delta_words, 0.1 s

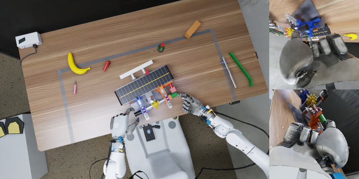R 261 1016 69, -90 -41 17, 34 -88 -34, 34, tips -64 -143 230, -61 -185 230, -28 -145 132, -7 -147 129, 13 -153 122. L 6 967 -31, 43 86 27, -48 -3 88, 34, tips -69 145 218, -69 189 220, -33 152 123, -12 154 120, 8 159 113. Camera 1133, 0 99 11, 100 0 0

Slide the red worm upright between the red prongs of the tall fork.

R down 3 near 2 tipaway 0 open 2t500500500i500500500 L right 1 down 1 near 2 tipaway 0 open 3i500499500m500500500
